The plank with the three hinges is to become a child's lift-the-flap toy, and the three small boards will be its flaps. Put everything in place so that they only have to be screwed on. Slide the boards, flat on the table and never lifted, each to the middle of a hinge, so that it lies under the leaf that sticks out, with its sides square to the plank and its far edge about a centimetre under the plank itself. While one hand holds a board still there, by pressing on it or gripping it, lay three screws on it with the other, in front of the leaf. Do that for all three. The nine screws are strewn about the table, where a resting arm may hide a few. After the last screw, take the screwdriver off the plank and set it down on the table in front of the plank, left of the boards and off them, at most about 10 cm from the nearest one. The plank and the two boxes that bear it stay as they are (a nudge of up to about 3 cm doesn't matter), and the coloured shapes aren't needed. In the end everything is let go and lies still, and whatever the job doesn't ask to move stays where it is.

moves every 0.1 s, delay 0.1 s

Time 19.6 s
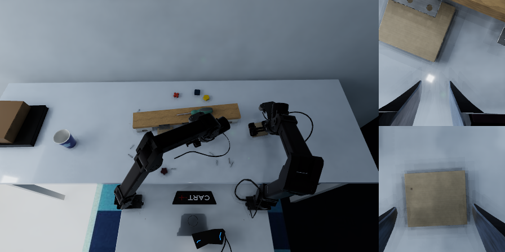C561 R585721372492591541599501517088 L511722356483595525586501551024

L516499478495482498500
L515498478495482498500
L515498478495483498500
L513498479496484498500
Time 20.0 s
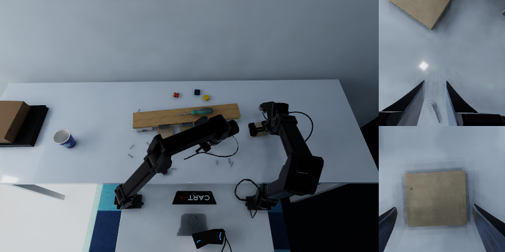C561 R585721372492591541599501517088 L519722350483597517574501568023

L508498484497489499500
L506498487497491499500
L506497488498492499500
L506498488498492500500
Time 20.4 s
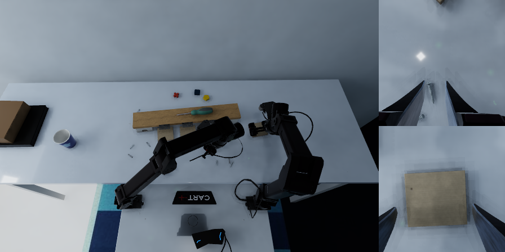C561 R585721372492591541599501517088 L523722346484598513565501576023

L505498488498493500500
L502498491498496500500
L501497493498496500500
L503497492499495500500
